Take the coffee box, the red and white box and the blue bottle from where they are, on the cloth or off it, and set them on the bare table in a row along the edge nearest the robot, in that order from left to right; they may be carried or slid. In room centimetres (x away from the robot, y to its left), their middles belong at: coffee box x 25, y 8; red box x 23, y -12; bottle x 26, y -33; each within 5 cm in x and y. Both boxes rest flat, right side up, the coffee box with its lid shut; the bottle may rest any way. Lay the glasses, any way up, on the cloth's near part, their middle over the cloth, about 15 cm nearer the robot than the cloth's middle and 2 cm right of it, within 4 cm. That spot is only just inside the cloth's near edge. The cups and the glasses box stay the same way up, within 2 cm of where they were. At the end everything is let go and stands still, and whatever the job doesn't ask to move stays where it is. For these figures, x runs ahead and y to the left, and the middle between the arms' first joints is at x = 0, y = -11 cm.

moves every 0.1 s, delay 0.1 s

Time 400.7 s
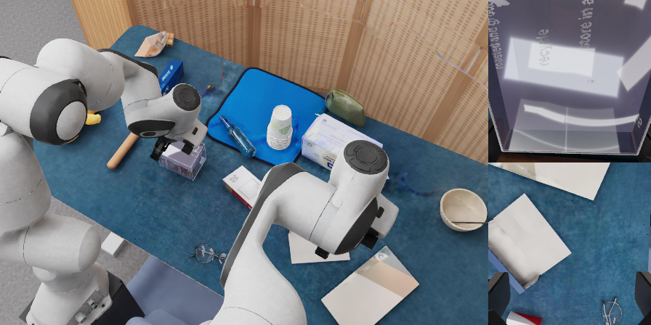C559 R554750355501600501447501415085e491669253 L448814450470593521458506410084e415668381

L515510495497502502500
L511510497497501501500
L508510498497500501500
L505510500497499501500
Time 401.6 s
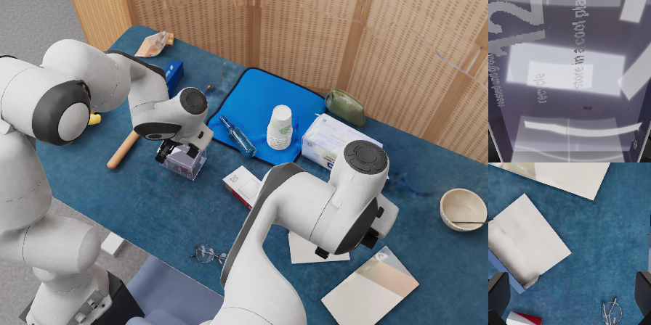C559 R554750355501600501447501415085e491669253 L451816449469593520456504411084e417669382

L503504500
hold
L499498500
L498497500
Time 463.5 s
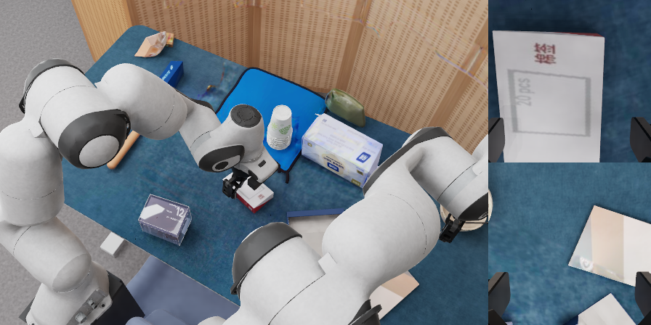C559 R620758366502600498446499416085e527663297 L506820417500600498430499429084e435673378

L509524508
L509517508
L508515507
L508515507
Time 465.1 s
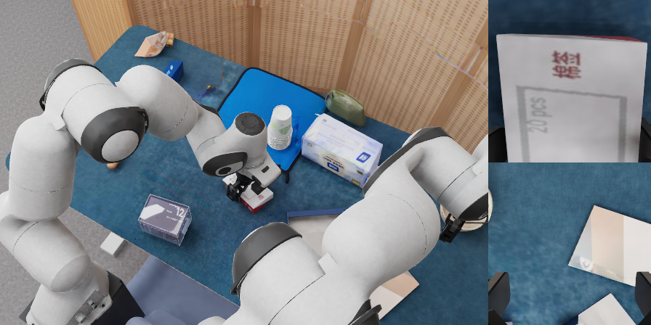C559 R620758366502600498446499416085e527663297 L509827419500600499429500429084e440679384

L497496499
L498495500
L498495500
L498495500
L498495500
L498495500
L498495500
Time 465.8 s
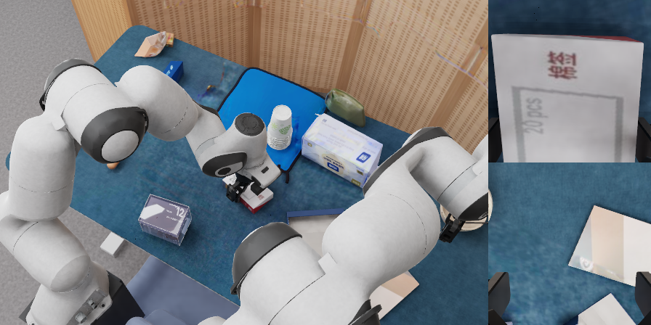C559 R620758366502600498446499416085e527663297 L509827419500600499429500429084e440679383

L498497500
L499498500
hold
hold
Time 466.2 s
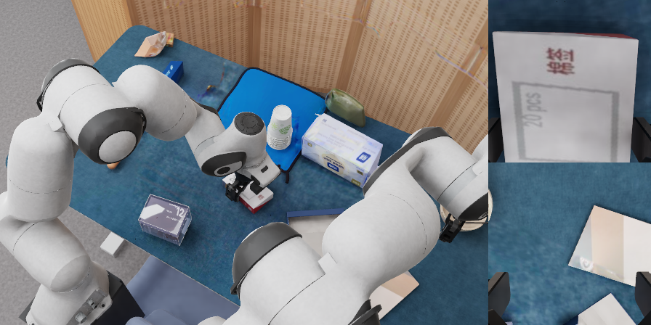C559 R620758366502600498446499416085e527663297 L509825419500600500429500429084e440678383

hold
hold
L500501500500500500460
L500501500500500500460
L500501500500500500460
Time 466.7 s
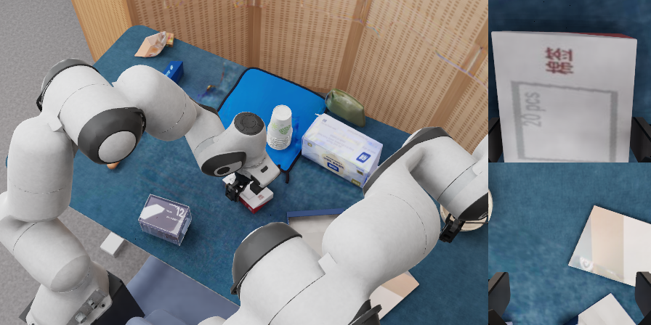C559 R620758366502600498446499416085e527663297 L509825419500600500429500429069e439678383

L500502500500500500460
L500504500500500500460
L501504500500500500460
L502503501500500500460
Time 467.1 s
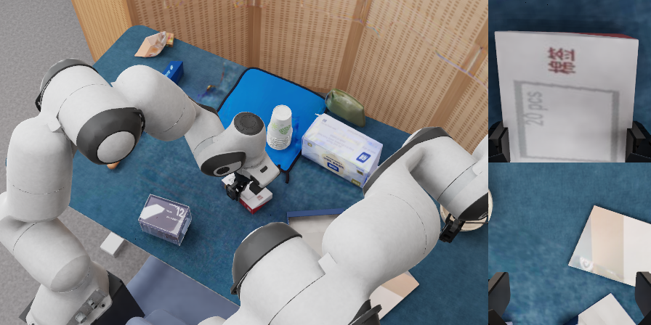C559 R620758366502600498446499416085e527663297 L508825419500600500429500429066e439677382

L502503501
L502503501
L503503501
L503503501
L503503501
L503503501
L503503501
L502503501
L502503501
L502503501
L502503501
L502503501
L502499501
L502496501
L502487501
L502478501500499500490
L500472497500497500490
L497468492499496500490
L491468478499495500490
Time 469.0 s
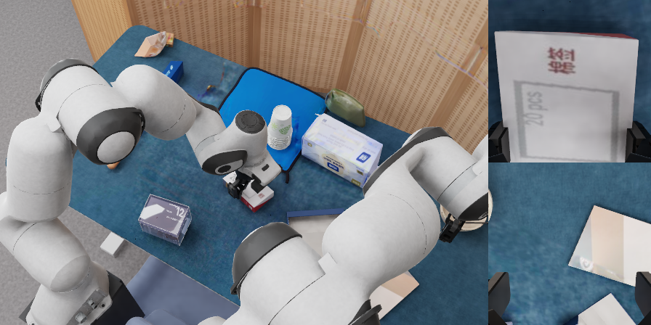C559 R620758366502600498446499416085e527663297 L509823420500600500430500428066e439677381

L484469467499494500490
L475474451499493500490
L467478439500493500490
L461481428500492500490
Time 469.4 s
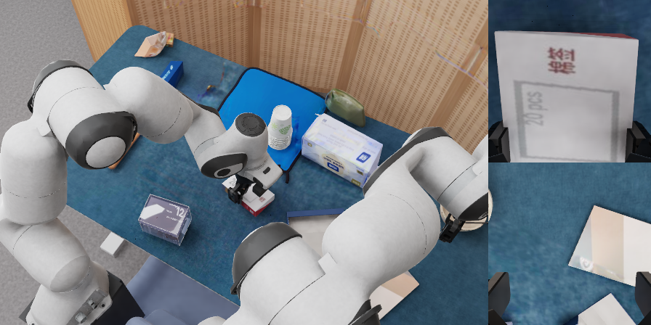C559 R620758366502600498446499416085e527663297 L507820410499600499434499425066e436673376

L458482422501491499490
L456482422501490498490
L456482424502490498490
L458483434502491498490
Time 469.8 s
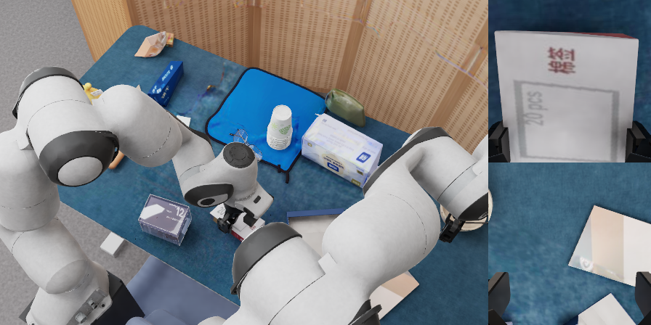C559 R620758366502600498446499416085e527663297 L499819387498600498441497419066e432668366

L460484442503492499490
L465488455503493498490
L470491465503494498490
L476497479502495498490
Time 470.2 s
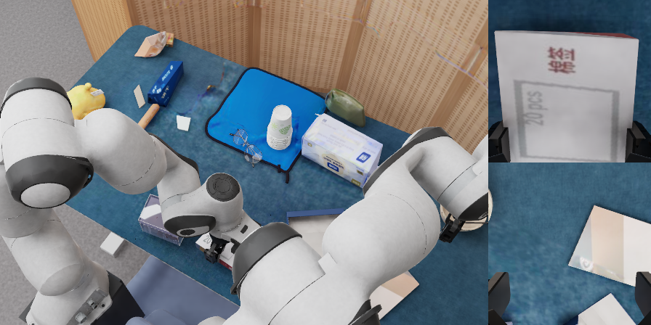C559 R620758366502600498446499416085e527663297 L492818369499600498446498416066e427665358

L481503490502495499490
L486508498502496499490
L489513501502497499490
L491515502
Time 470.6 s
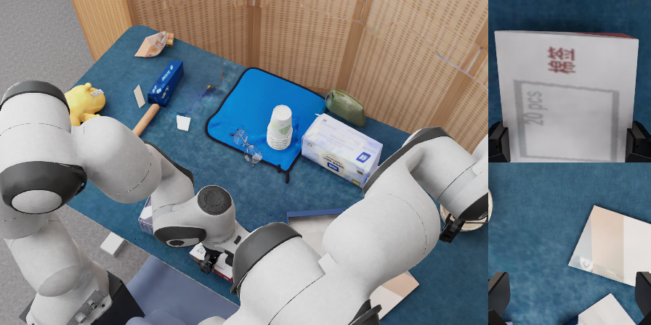C559 R620758366502600498446499416085e527663297 L490820367499600500449500414066e427664357

L491516501
L492512500
L494506499
L496501500
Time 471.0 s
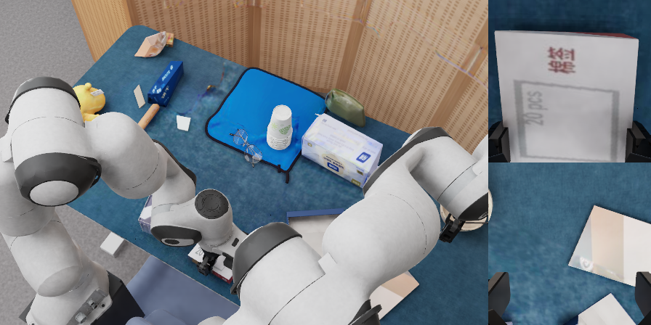C559 R620758366502600498446499416085e527663297 L488825367499600500450499413066e430666360

L498498500
L498497501
L498498501
L497498501
L497498501
L497498501
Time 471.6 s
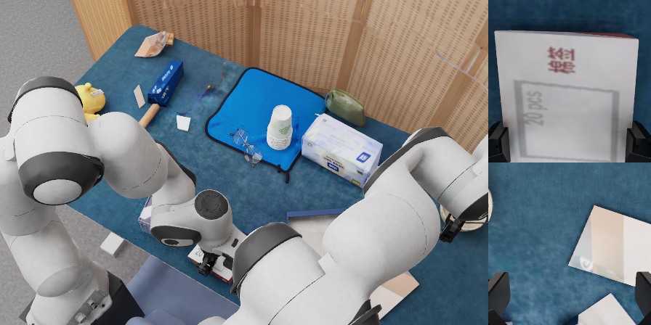C559 R620758366502600498446499416085e527663297 L488825367499600500450499413066e431666360

L497498500
L497498500
L497498500
L497498500
L498497501
L498497501
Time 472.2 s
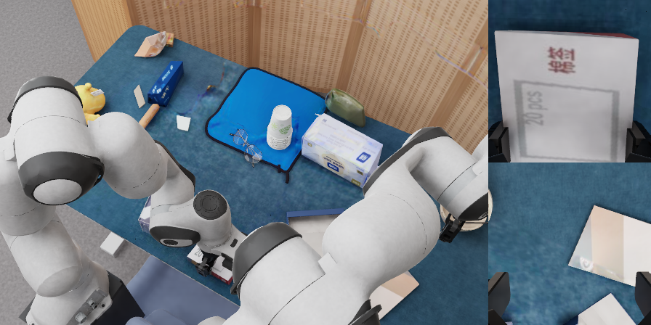C559 R620758366502600498446499416085e527663297 L488825367499600500450499413066e431666360

L499497501
L500498501
hold
hold
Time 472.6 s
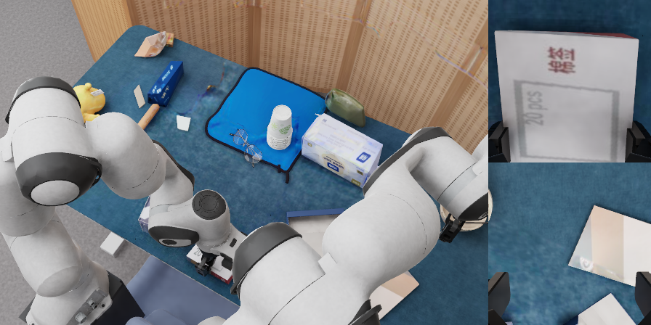C559 R620758366502600498446499416085e527663297 L488824367500600500450500413066e430666360

hold
hold
hold
L499500500500499500519
L499500500500499500519
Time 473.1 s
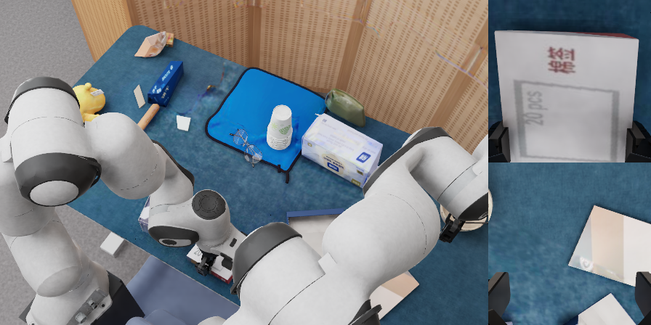C559 R620758366502600498446499416085e527663297 L488824367500600500450500413066e430666360

L500500500500500500519
L500500500500500500514
hold
hold
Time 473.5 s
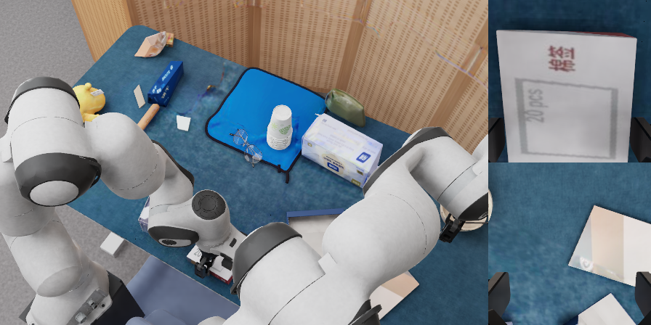C559 R620758366502600498446499416085e527663297 L487824367500600500450500413085e430666359

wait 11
L500495500
L500490500
L500475500
L498462500
L496445502
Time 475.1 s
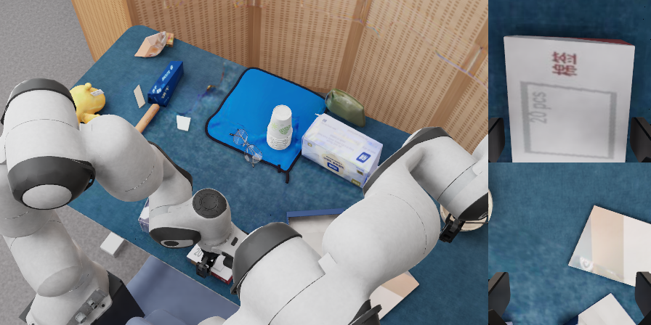C559 R620758366502600498446499416085e527663297 L489820366500600499452499412085e424664354

L495433505
L498427516
L502425524
L509432537
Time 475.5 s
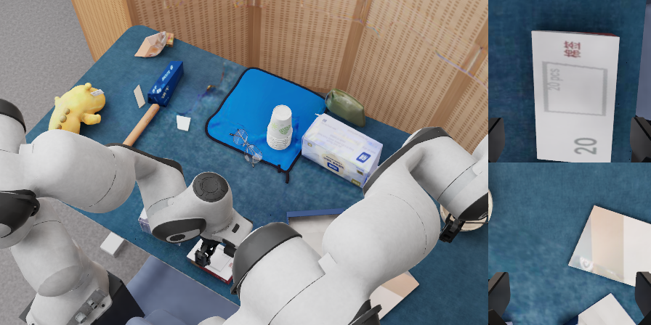C559 R620758366502600498446499416085e527663297 L488801370499600502452501413085e408661342

L515439546
L518453547497501500500
L518464546497502501500
L514478535497502502500
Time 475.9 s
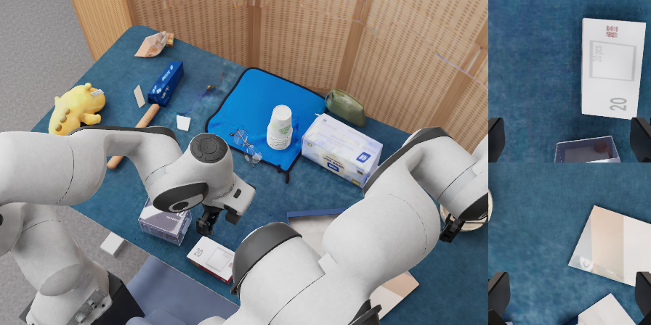C559 R620758366502600498446499416085e527663297 L492782383502600503453503412085e398661336

L511487525497503503500
L509497513497503503500
L507503507497503503500
L507506505497503503500
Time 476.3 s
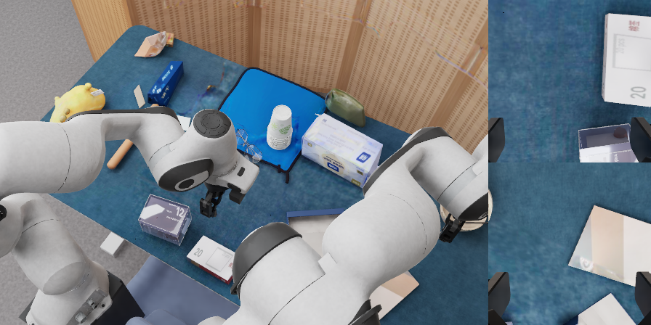C559 R620758366502600498446499416085e527663297 L493778388502600502453503412085e399661336

L506507504497503503500
L506507504497503503500
L506507505497503503500
L506506504498502503500
L505506503498502502500
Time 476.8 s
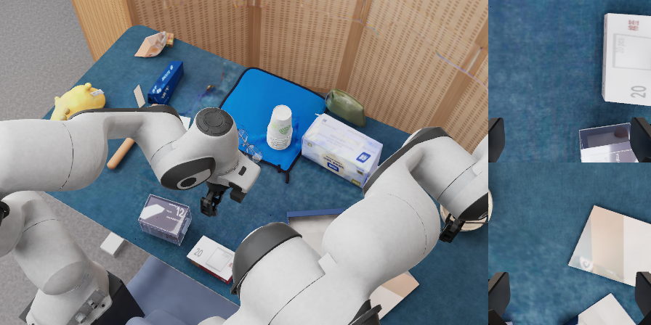C559 R620758366502600498446499416085e527663297 L494778389501600501451501413085e400661338

L503504501
L501502499
hold
L499498498
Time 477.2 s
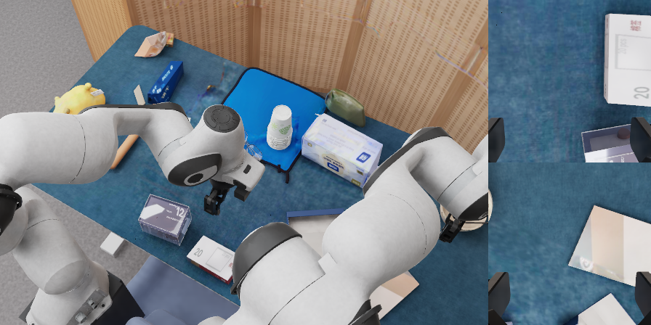C559 R620758366502600498446499416085e527663297 L495780390499600499450499413085e403660340

L498497499
L498497499
L498497500
L498497500
L498497500
L498497500
L498498499
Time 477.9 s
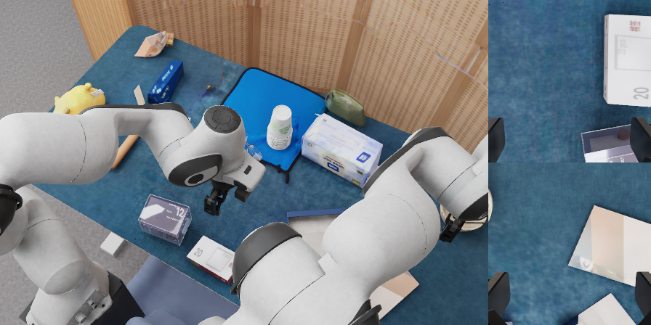C559 R620758366502600498446499416085e527663297 L495780390500600500450499414085e403660340

L497499499
L497500499
L497501499
L497502499
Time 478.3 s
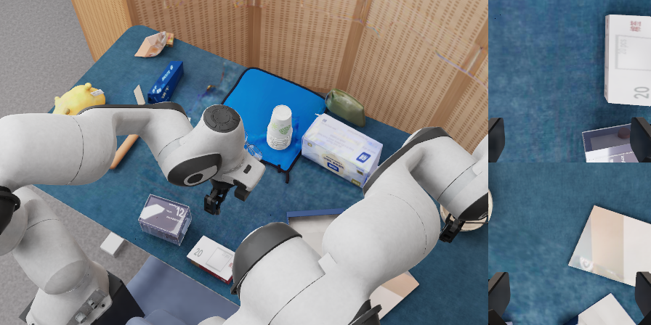C559 R620758366502600498446499416085e527663297 L495779390500600500450500414085e403660340

L498502499
L498502499
hold
hold
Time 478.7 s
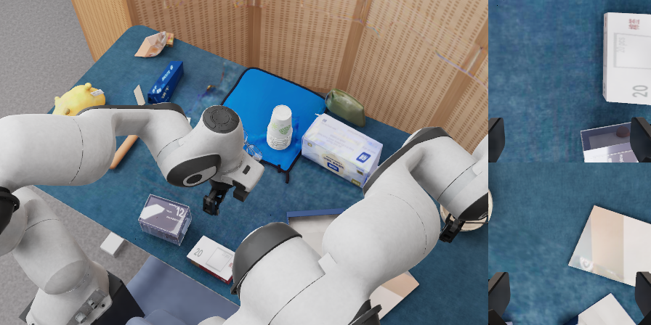C559 R620758366502600498446499416085e527663297 L494779389499600500450500413085e402660339

hold
hold
hold
hold
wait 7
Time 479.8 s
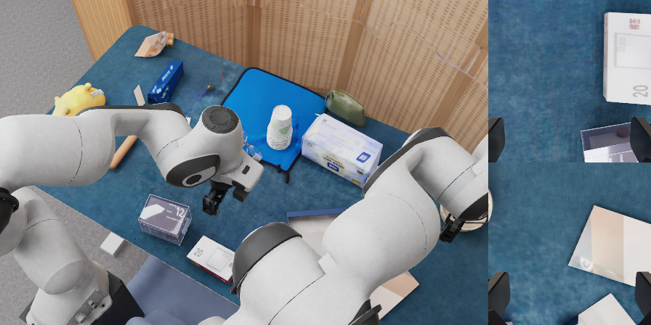C559 R620758366502600498446499416085e527663297 L494779389500600500450500413085e402660339

hold
hold
hold
hold
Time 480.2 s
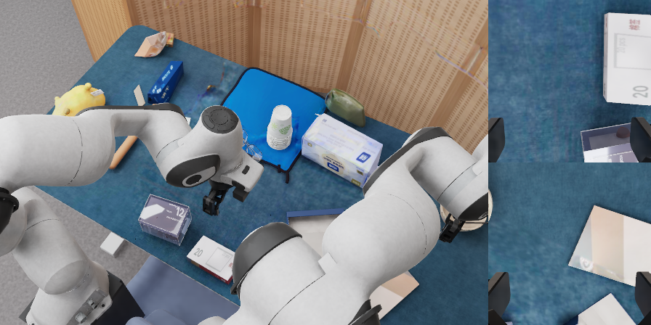C559 R620758366502600498446499416085e527663297 L494779389500600500450500413085e402660339

done
